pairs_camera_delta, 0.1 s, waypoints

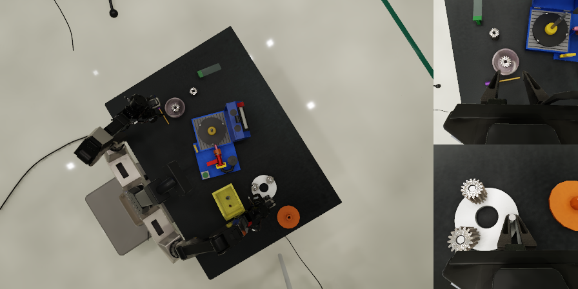R 282 290 1421, 64 -36 67, 52 85 -4, 14. L -276 -179 1299, 63 -21 75, 36 93 -5, 50. Camera 1459, 0 -6 -100

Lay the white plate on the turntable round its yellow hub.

R: position x=+0 y=-1 z=-25 rotation rx=-0.3 ry=-0.8 rz=+0.1 grip=-14 | L: position x=+0 y=+0 z=+1 rotation rx=+0.1 ry=-0.1 rz=+0.1 grip=+1
